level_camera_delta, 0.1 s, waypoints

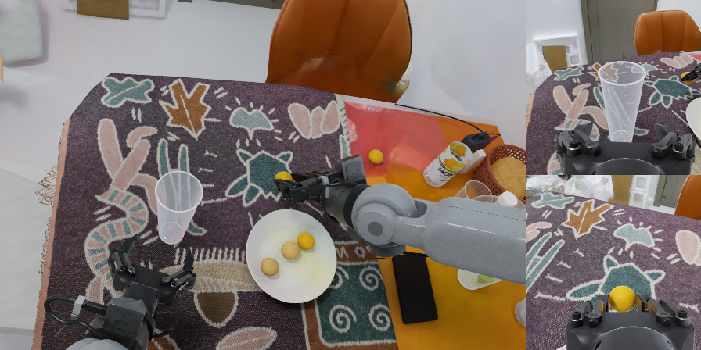R 243 794 501, -31 74 60, 89 -1 47, 38. L 12 732 305, 18 49 85, 98 0 -21, 89. Camera 868, 21 83 52, 97 -24 0

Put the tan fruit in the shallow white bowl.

R526494434495499498494 L500500500500500499501
